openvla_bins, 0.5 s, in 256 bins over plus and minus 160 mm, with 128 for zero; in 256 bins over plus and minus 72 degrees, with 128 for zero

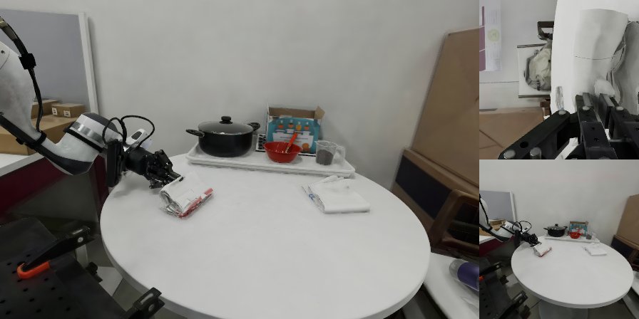R -177 61 757, 87 40 -31, -26 88 40, 9. Camera 387, 6 -94 -34

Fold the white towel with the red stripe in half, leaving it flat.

125 130 130 128 127 129 0
